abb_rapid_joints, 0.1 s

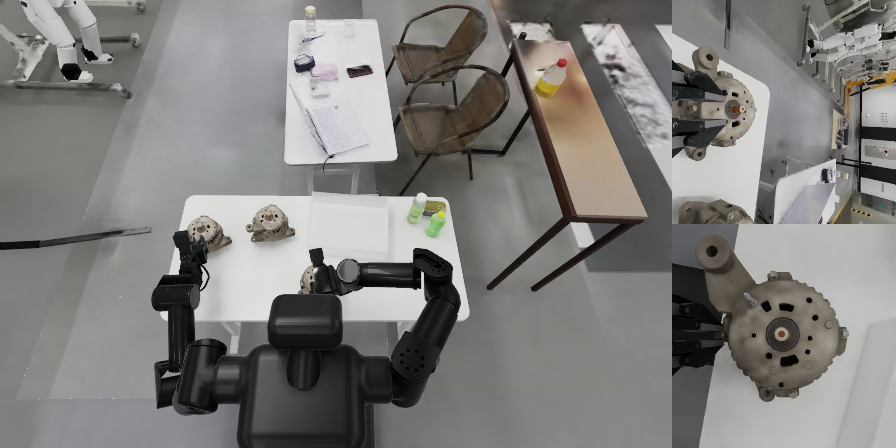R joints -73 -33 101 -113 -148 16 -75, 322 -34 132, 7 1 -100, 19 -98 0, 9. L joints 4 23 17 -117 34 53 13, 516 424 204, 86 17 -47, 19 -98 -1, 19. Camera -107 -46 1430, 49 -3 -87, -1 -100 3
T_ROB_R: MoveAbsJ [-72.9,-32.9,100.9,-112.9,-147.5,16.0,-74.9], vmax, fine, tool0;
T_ROB_R: g_MoveTo 8.9;
T_ROB_L: MoveAbsJ [3.5,23.0,16.8,-116.9,33.5,52.8,13.2], vmax, fine, tool0;
T_ROB_L: g_MoveTo 19.1;

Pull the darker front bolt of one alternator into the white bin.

T_ROB_R: MoveAbsJ [-73.0,-33.0,100.8,-113.1,-147.7,15.9,-75.0], vmax, fine, tool0;
T_ROB_R: g_MoveTo 0.0;
T_ROB_L: g_MoveTo 19.3;
